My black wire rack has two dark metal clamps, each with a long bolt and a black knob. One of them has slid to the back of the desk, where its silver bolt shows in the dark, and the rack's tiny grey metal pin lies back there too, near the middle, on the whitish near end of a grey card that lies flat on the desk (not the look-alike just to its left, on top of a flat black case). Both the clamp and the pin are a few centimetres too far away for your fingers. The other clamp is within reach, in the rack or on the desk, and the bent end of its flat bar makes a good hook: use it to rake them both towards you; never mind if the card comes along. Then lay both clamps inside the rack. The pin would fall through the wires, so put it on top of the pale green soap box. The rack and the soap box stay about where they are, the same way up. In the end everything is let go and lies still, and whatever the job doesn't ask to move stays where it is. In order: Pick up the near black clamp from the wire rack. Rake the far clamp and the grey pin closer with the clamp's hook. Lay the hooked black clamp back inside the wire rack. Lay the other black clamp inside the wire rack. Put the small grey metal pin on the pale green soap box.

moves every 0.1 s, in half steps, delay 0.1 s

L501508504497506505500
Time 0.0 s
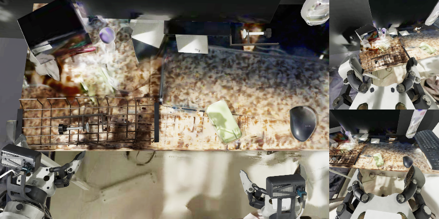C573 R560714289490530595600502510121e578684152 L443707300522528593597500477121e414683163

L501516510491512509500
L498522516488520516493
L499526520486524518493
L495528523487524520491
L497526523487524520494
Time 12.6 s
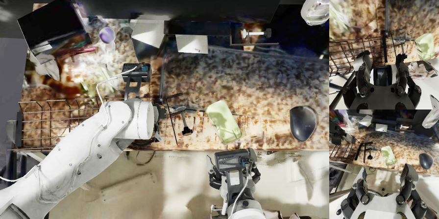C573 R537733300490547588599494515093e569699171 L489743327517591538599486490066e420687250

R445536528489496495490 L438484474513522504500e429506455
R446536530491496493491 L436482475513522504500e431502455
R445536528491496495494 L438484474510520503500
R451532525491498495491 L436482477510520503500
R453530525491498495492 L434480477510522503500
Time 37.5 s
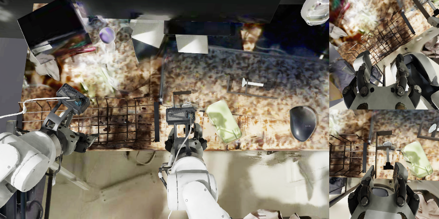C573 R515752318494565575599496511053e557707202 L452732313531582548584500446066e378672226

R507518495517470492490
R507522495515474492490
R503518494508484497490
R503516495502494498490
R498514498
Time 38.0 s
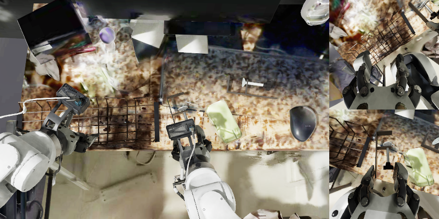C573 R516756317483558580596491528053e565707199 L452732313531582548584500446066e378672226

R498516498
R498514500
R496512501
R496510501
R496504503
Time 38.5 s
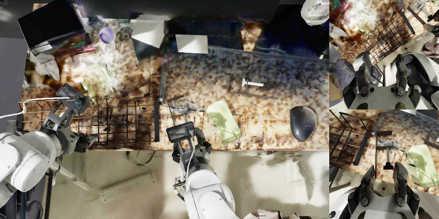C573 R516759317483558580596490528053e565707199 L452732313531582548584500446066e378672226

hold
R498502500500498500519
R498502498500498500519
R498502498500500500516
R500500500
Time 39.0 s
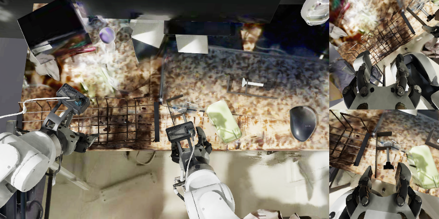C573 R516760317482557580595490528070e565707199 L452732313531582548584500446066e378672226

hold
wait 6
R500476498
R501452496
R521444509496504501505 L516504502500506502500
R541452520492510501505 L531508504500512502500
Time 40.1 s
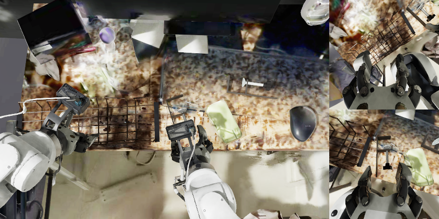C573 R517753316483560578596491528072e566707200 L453732314531582548583500444066e380673227

R549454530494512501500 L535510505498512502500
R553470535492512503508 L542512508496514503510
R562490540488514504507 L556514510496518503510
R571496545488516502505 L560514512499518504506
R547496534492512501500 L542510508498512502500
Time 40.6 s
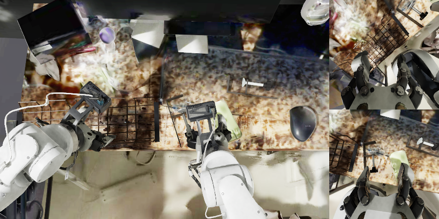C573 R531748324490567574598495518081e568706206 L465735315536584541574501433075e386677234

R545494532492512501507 L544512508498514502507
R554498537488514502507 L554516511499518504507
R569494545488516502505 L566518509497522505505
R547494532492510501500 L544512508498514502500
R545494532492510501507 L544510510498514502507
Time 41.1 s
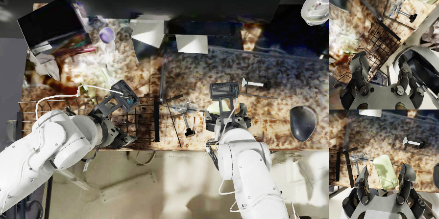C573 R543748332497573568600497508088e568705215 L477738317539585534564501423082e396681242

R554500537488514504507 L554516511497518505507
R567494545488516504505 L566516511497522505500
R545494532492512501500 L542512508498514502500
R545494532492512501507 L544512510498514502507e544508522
R551498533488512502506 L558518512499520504507e561506530
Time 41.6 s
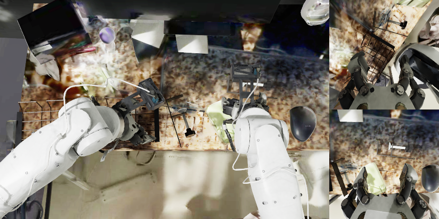C573 R554749339502579561600499498096e569702224 L489742319541587527553501415090e405682249

R562494540490514501500 L570516512497522505505
R538494527494510501500 L540510509498512502500
R523496517496506501500 L532508510498510502506
R518498514496504503500 L535512507499512504506
R520498513496506503500 L542508508498512502500
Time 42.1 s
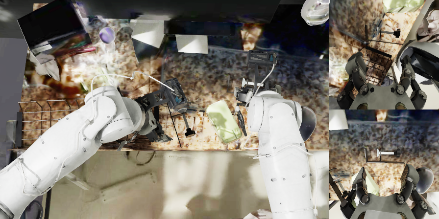C573 R564749345506583555600499491100e569698233 L501745321542589519540500408099e417682255

R518496512 L531508506498510502500
R513496508498504500500 L523508505500508502500
R507498505 L514504502
R503498504 L510504503500504502500
L513504504498506502500
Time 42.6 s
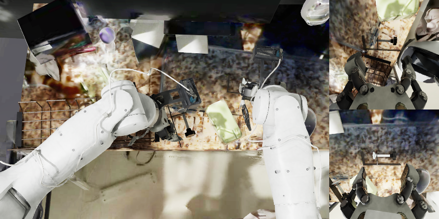C573 R567749347507585553599500488100e569697236 L507747323542589515534500406101e424681259

R502498502 L516504502
L514504502500504500500
L514504502500506500500
L512504502
L506502503
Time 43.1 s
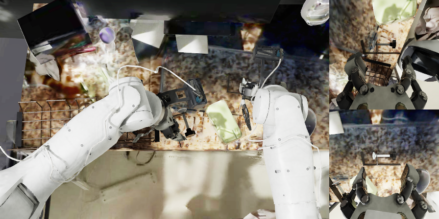C573 R567748347507584553599500488100e569697236 L511748323542590513529500404101e428680261

L502500500
hold
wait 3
L508518501
L517536504
L518542501
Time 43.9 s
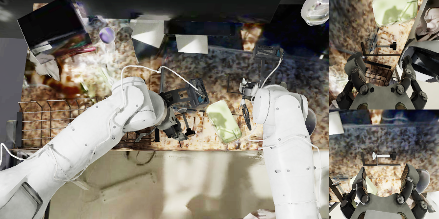C573 R567748347507584553599500487100e569697236 L513750324542590513529500404101e430680261

L514536502
L512528502
L508522503
L506516501
L504514501
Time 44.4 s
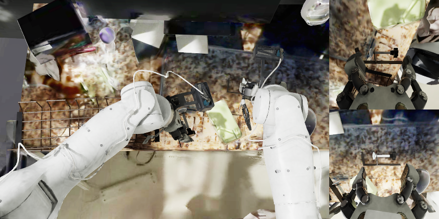C573 R567748347507584553599500487100e569697236 L516757324542590513529500404101e436680261

L506512501
L506514503
L506514503
L504514501
L504508499
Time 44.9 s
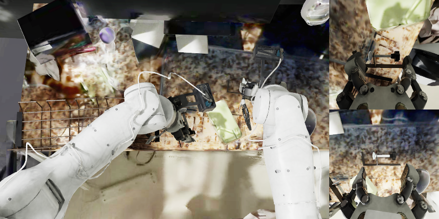C573 R567748347507584553599500487100e569697236 L518761325542590513529500404101e439679262

hold
hold
L500502502500500500460
L500502502500500500460
L500500500500500500460
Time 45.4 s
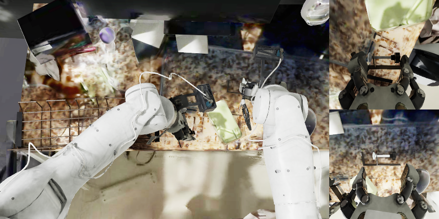C573 R567748347507584553599500487100e569697236 L518761325542590513529500404087e440679262

L500500498500500500460
L500500498500500500460
L498500500500500500460
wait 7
L500476500
L500452500
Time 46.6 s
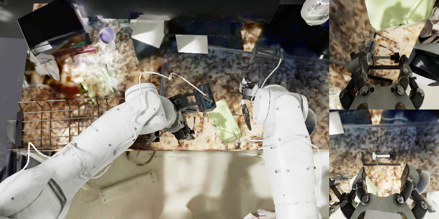C573 R567748347507584553599500487100e569697236 L517761325542590513529500404085e439679262

L497420505500496498490
L491400505502492498490
L467426509504482497490
L444460506502474498490
L443488500498478500490
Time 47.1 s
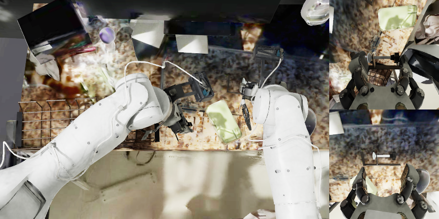C573 R567748347507584553599500487100e569697236 L510744325539590518541500409085e428680261

L448492501500478498490
L440496502502472498490
L444502502500476500490e466518471
L446500502500476500490e470516472
L440496502500470498490
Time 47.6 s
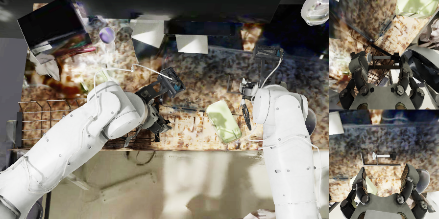C573 R567748347507584553599500487100e569697236 L496743326535590526559500419085e417683254

L444500504500478500490
L446500502500478500490
L436498503500470500490
L444500504500476500490
L446500504500478500490
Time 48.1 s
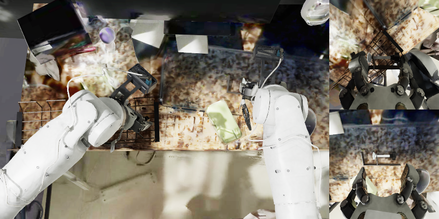C573 R567748347507584553599500487100e569697236 L482743326528590533575500434085e410685249

L436498503502472498490
L444500504502476500490
L444500502500476500490
L436498503500472500490
L442500504500476500490
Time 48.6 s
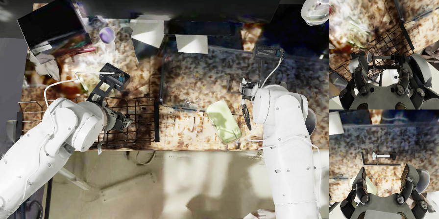C573 R567748347507584553599500487100e569697236 L465743327520590539589500454085e403686243

L444500504500476500490
L434498503500472500490
L444498504500476500490
L446500502500476500490
L436500503502472498490
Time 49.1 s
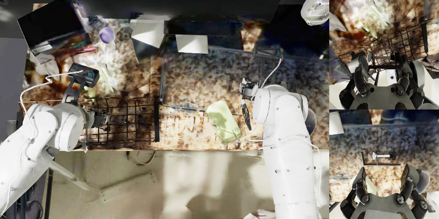C573 R567748347507584553599500487100e569697236 L452743328511590542597500475085e398685238

L442500504502476500490
L442500502500476500490
L436498503500472500490
L442500504500476500490
L454520502500480500490
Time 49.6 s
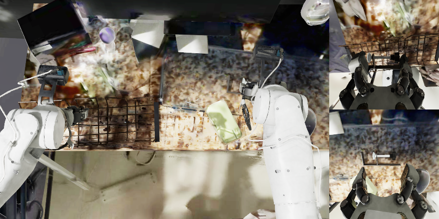C573 R567748347507584553599500487100e569697236 L436743328501590544600500497085e395685233

L456538502500480500490
L465536499500486500490
L484534498500494498490
L496534501
L498532500
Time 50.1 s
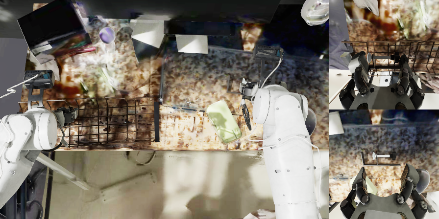C573 R567748347507584553599500487100e569697236 L430751329497590544600500506085e395687231

L498524500
L500520498
L500518498
L502518500
L502518500
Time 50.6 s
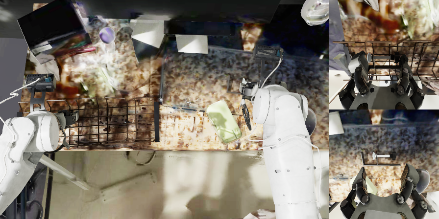C573 R567748347507584553599500487100e569697236 L429757329497590544600500506085e397688231

L502516500
L500514498
L502510498
L502506498
L502502500500498500516
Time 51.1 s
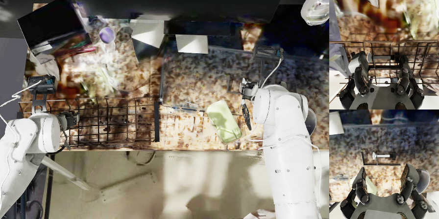C573 R567748347507584553599500487100e569697236 L429759329497590544600500506085e398689230

L500500500500498500516
L500500500500500500514
hold
hold
hold
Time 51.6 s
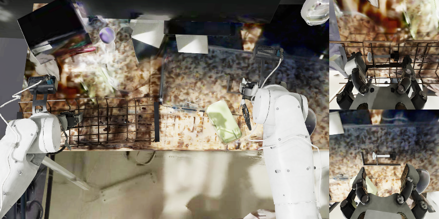C573 R567748347507584553599500487100e569696237 L430759329497590544600500507100e398689230

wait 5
R501516510
R503532520
R501536522
R501530520
R501524518
R500520514
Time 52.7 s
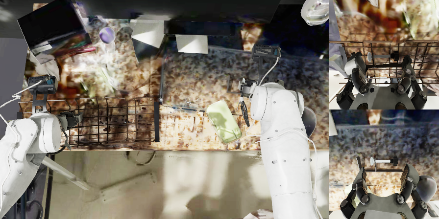C573 R568756352507584553599500487100e567694240 L430759329497590544600500507100e398689230

R499512508
R499510506
R499510508
R499512508
R499510510
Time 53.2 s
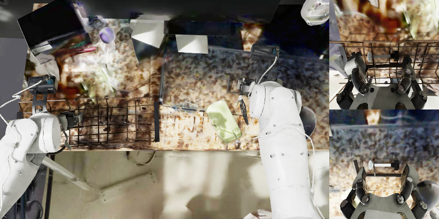C573 R568759354507584553599500487100e566692243 L430759329497590544600500507100e398689230

R499512508
R499510504
hold
hold
R498498500500498500460
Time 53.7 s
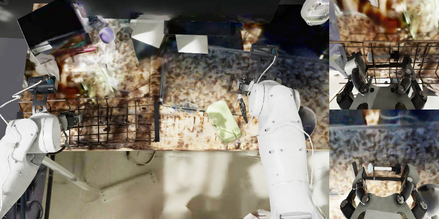C573 R568761355507585553599500487100e565691245 L430759329497590544600500507100e398689230

R498498500500498500460
R500500500500500500460
R502500500500500500460
R502500500500500500460
R500500500500500500460
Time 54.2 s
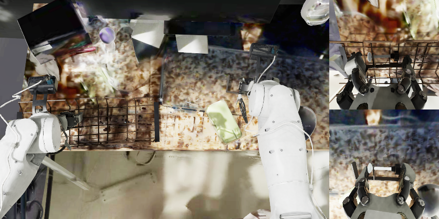C573 R568761355507585553599500488086e566691245 L430759329497590544600500507100e398688230

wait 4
R500476500 L502478498
R502454500 L502454498
R492426501 L499422492
R483412496500498500490 L494402487504500501500
R456436492502494500490 L488414473510500501500
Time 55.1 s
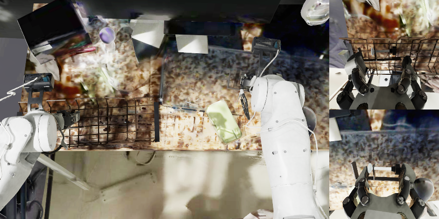C573 R566748354506585552599500488086e566692243 L429746326497590544600500507100e393686228

R442470488502492500490 L482438460512502500500
R428494478498492500490 L479452448510502501500
R456496488 L487470467506500501500
R454498488500494500490 L487474465508500501500e483494452
R443500484500494500490 L479466454512502500500e476486431
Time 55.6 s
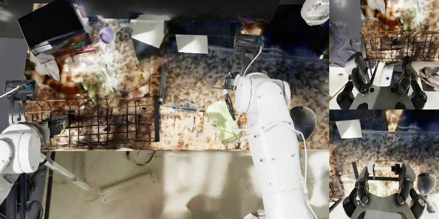C573 R554743352504585553600500493086e564694242 L425735318496586551600501506100e384680220

R425502480500490502490 L474462443512502500500
R452502487500494500490 L482478460506500499500
R456502486500496500490 L485480464506500499500
R441500482500494500490 L480470458510500501500
R422502479500490500490 L477466449512500500500e491474421
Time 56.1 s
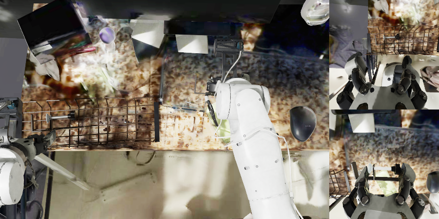C573 R541743348501585553600500498086e560696240 L420727308497581559600500505100e379676205

R454502486 L485482466506500501500e500490445
R454502486498496500490 L488490475502500500500
R443500484498494500490 L491486479504500499500
R422500479500490502490 L488484475506500501500
R456502486 L494490485
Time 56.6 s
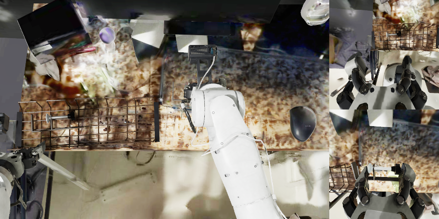C573 R526743345497585553600501504086e554696238 L417722300497577563600500504100e377671193

R454502486500496500490 L497498494
R441500486500494500490
R423500481500490500490
R456502486
R456502486500496500490
